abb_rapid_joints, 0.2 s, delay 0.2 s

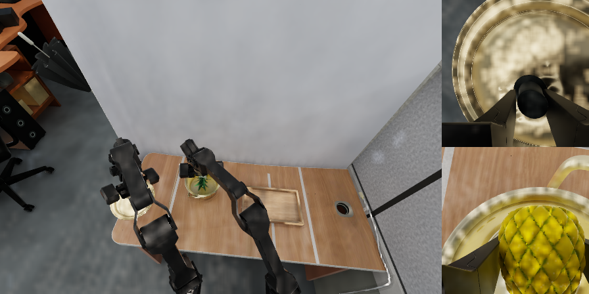R joints 42 134 118 -55 12 30, 417 175 76, 37 6 -93, 18 -98 1, 50. L joints 38 104 93 -78 -17 -9, 237 408 160, -16 25 -96, 71 -64 -28, 18. Camera -62 63 880, 62 4 -78, 10 -99 3
T_ROB_R: MoveAbsJ [42.2,133.8,118.3,-55.5,11.8,30.0], vmax, fine, tool0;
T_ROB_R: g_MoveTo 49.8;
T_ROB_L: MoveAbsJ [38.1,103.8,93.4,-77.7,-17.2,-8.8], vmax, fine, tool0;
T_ROB_L: g_MoveTo 18.0;

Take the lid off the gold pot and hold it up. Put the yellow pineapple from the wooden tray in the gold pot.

T_ROB_R: MoveAbsJ [42.2,135.0,112.3,-48.5,11.9,30.3], vmax, fine, tool0;
T_ROB_R: g_MoveTo 8.3;
T_ROB_L: g_MoveTo 0.0;
